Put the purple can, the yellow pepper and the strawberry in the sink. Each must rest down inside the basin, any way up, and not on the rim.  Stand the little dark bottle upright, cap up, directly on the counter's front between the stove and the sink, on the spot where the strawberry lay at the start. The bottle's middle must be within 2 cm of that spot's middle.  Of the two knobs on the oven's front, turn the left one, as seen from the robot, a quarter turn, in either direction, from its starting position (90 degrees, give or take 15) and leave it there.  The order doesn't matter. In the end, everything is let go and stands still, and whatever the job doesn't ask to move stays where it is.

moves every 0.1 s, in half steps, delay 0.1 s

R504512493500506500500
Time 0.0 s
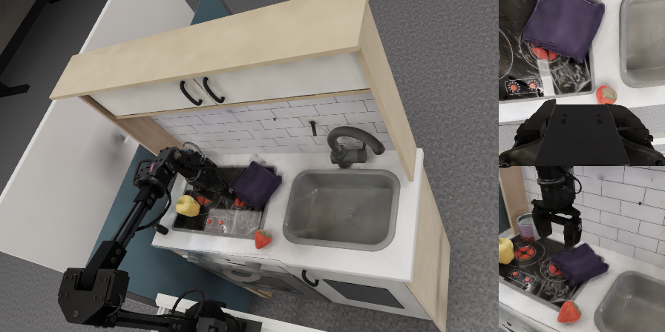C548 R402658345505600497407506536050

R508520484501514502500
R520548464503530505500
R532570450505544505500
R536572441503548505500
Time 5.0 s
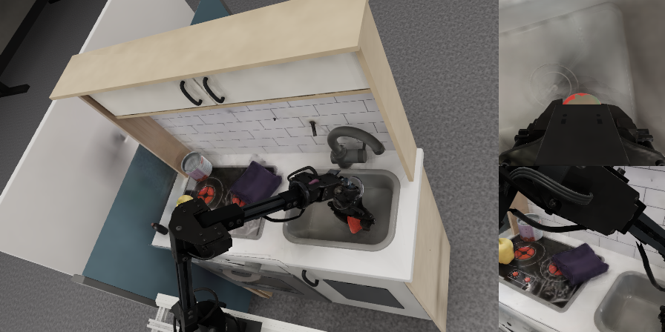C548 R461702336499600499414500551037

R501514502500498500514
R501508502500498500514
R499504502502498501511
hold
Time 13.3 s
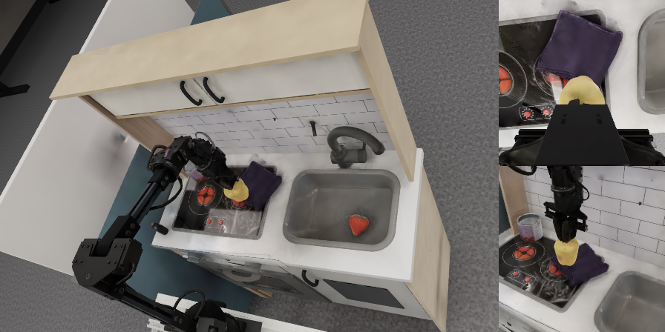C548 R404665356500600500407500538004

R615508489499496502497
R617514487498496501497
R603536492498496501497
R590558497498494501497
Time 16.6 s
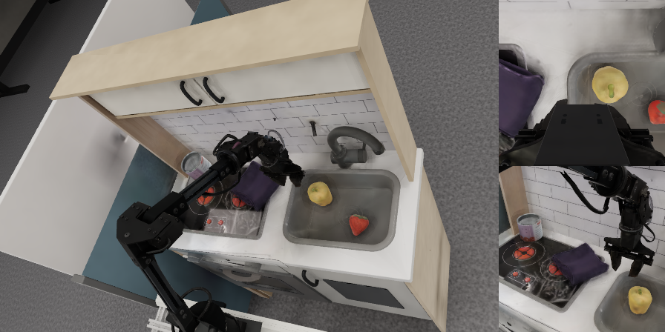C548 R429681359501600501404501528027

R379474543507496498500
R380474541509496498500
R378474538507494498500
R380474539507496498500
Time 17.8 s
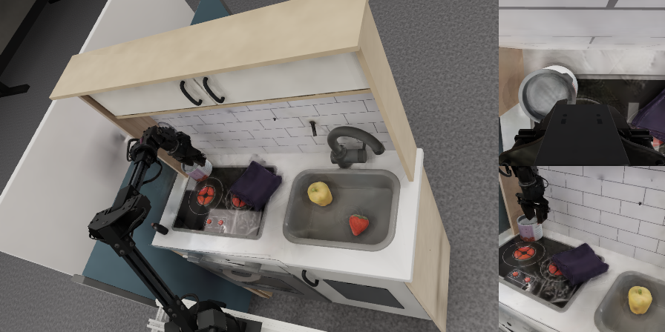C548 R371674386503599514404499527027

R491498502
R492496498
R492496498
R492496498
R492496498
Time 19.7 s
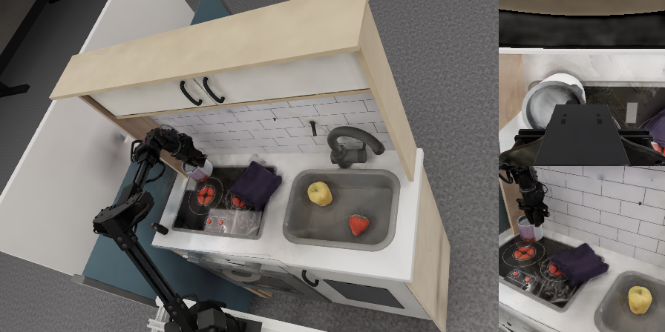C548 R370679388504599513404501527008

R502502501502502501493
R499474496
R498446491
R498460493
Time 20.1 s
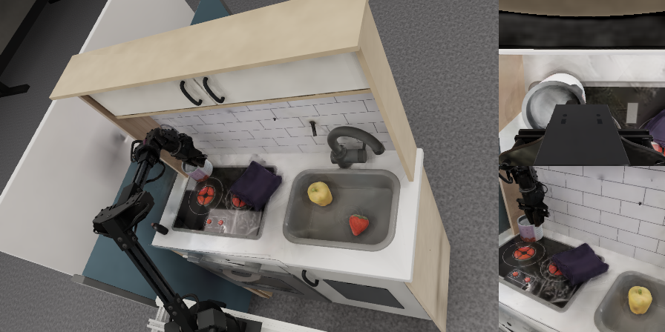C548 R370678387505599512404501527008

R499474498
R498486501
R498490501
R498490501
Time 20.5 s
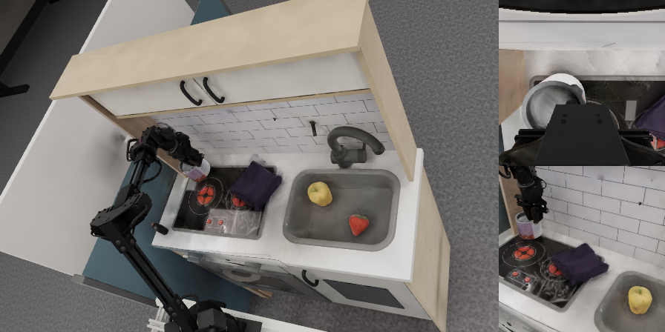C548 R370675386505599512404501527008

R498490501
R500492500
R500492500
R500496500
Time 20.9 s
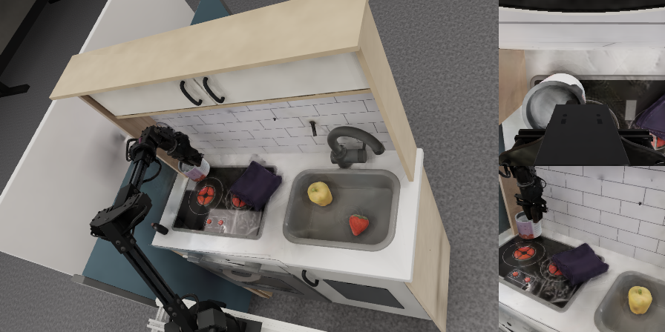C548 R370675386505599512404501527008

hold
hold
hold
R506494491
R513490483
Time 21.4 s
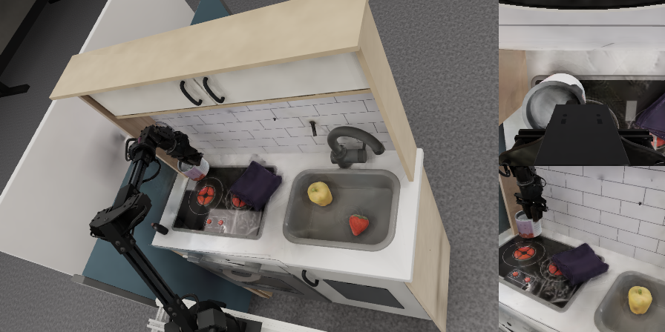C548 R370674386504599513404501527008

R530480463
R550478445
R573480434
R591484435
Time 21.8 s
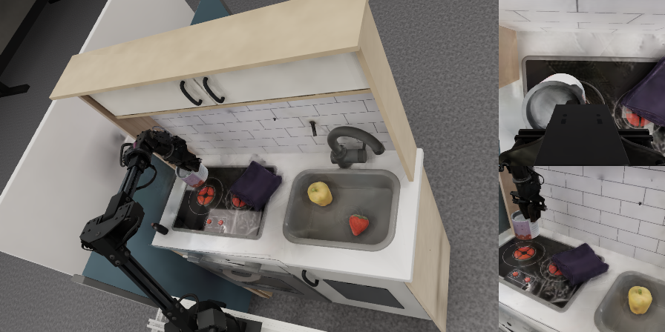C548 R374669377505599512403502525008

R604494436
R605500439
R603504438
R603504438
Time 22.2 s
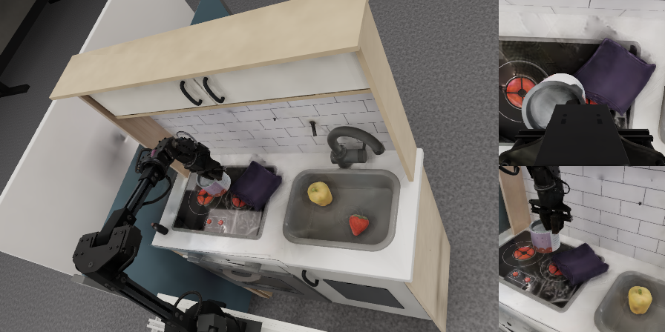C548 R394667365505599512403502524008

R605504439
R605504439
R603504438
R603504438
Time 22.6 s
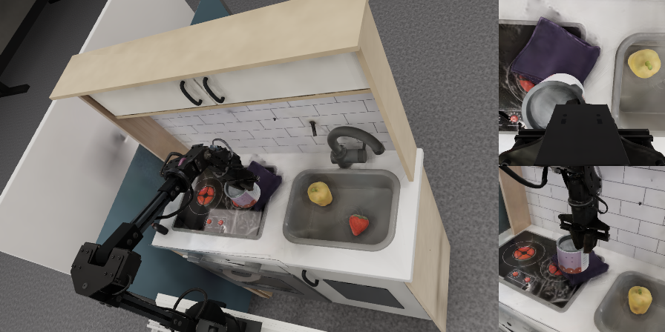C548 R414668353504599511403502524008

R601508438
R602510436
R589530445
R576552456499506502493
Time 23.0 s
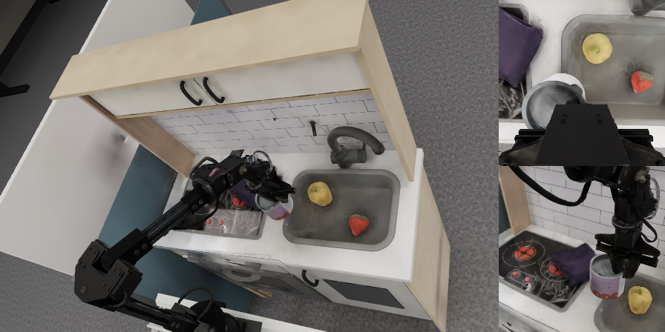C548 R434668341505599513403501524008

R555580473
R542602480
R528594487
R514584485497502505493
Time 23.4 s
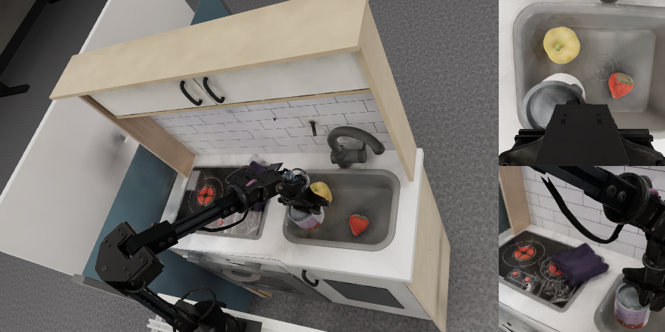C548 R445681338506599514403502525008

R507562489
R503552490
R501538490
R502530492
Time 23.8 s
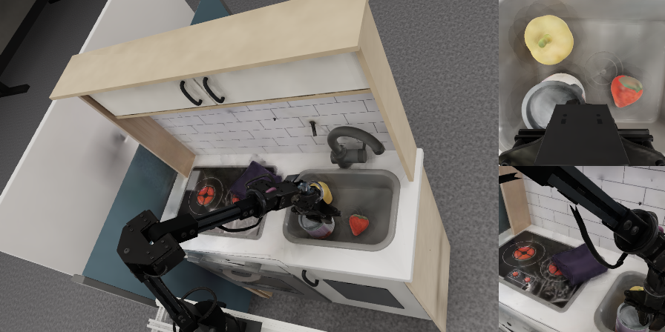C548 R446692337505599513403501525008

R502520492500502500521
R502512492500502500521
R500510492499502502515
R500510492
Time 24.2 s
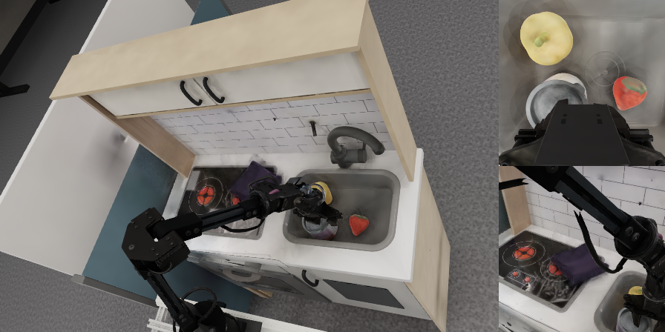C548 R446694338505599513403501525027

R501508490
R503508490
R502508494
R501506498
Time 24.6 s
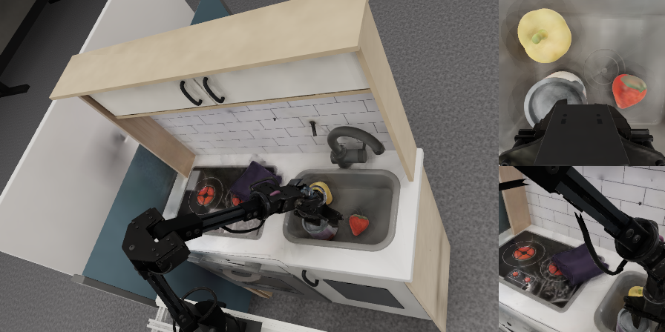C548 R446694337504599513403501525028

R499504498
hold
hold
hold
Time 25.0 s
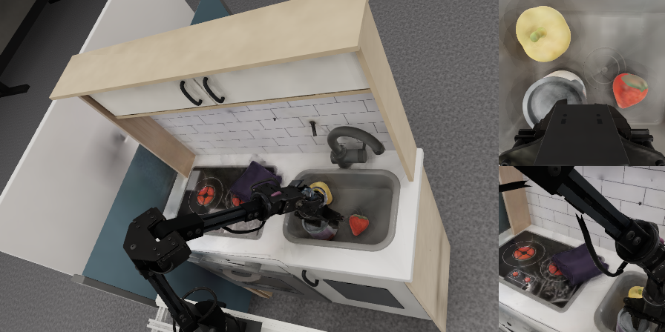C548 R446695336504599513403501526028

hold
R499488498
R499476498
R493462494
R486450492
R458454495498496499500
R428464498496494499500
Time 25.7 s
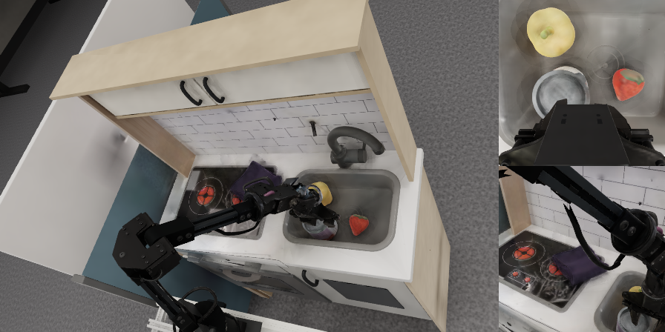C548 R444689335504599514403500526028

R401470505496492501512
R386472518496488501512
R383474521496488499507
R383476521496488499500
